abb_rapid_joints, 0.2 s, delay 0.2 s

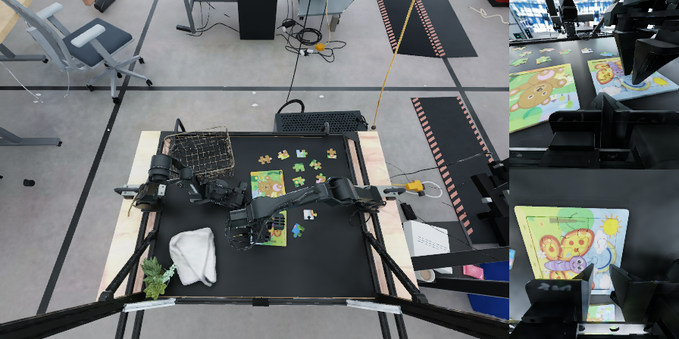R joints 12 138 115 -67 0 -75, -88 -3 25, 0 0 -100, 7 100 0, 24. L joints 4 123 31 70 17 8, -24 26 14, -24 -90 -36, -96 26 -1, 0. Camera -247 14 910, 42 0 -91, 0 -100 0
T_ROB_R: MoveAbsJ [11.5,137.7,114.9,-67.0,-0.1,-74.8], vmax, fine, tool0;
T_ROB_R: g_MoveTo 23.8;
T_ROB_L: MoveAbsJ [4.2,123.0,31.0,69.9,17.3,8.1], vmax, fine, tool0;
T_ROB_L: g_MoveTo 0.0;

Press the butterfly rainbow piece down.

T_ROB_R: MoveAbsJ [12.6,138.5,114.0,-65.4,-0.1,-73.8], vmax, fine, tool0;
T_ROB_R: g_MoveTo 2.5;
T_ROB_L: MoveAbsJ [4.1,123.1,31.0,69.1,17.2,8.1], vmax, fine, tool0;
